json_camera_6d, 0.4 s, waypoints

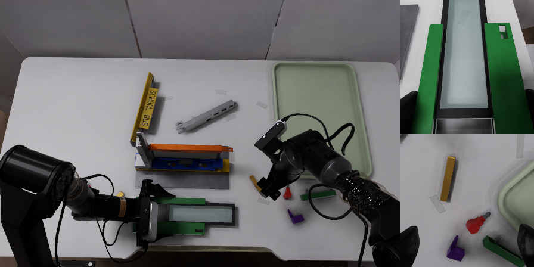R 196 106 849, -1 35 94, 70 -67 25, 87. L -82 213 892, 79 24 57, -3 93 -36, 93. Camera 929, 1 -37 -93
{"right": {"position": [0.196, 0.106, 0.849], "rotation": [-0.713, -0.659, 0.240, 0.701, -0.666, 0.254], "gripper": 0.087}, "left": {"position": [-0.082, 0.213, 0.892], "rotation": [0.618, -0.260, -0.742, -0.034, 0.934, -0.356], "gripper": 0.093}}

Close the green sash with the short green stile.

{"right": {"position": [0.261, 0.116, 0.854], "rotation": [-0.472, -0.823, 0.316, 0.881, -0.437, 0.180], "gripper": 0.096}, "left": {"position": [-0.082, 0.213, 0.892], "rotation": [0.616, -0.260, -0.744, -0.034, 0.934, -0.355], "gripper": 0.051}}
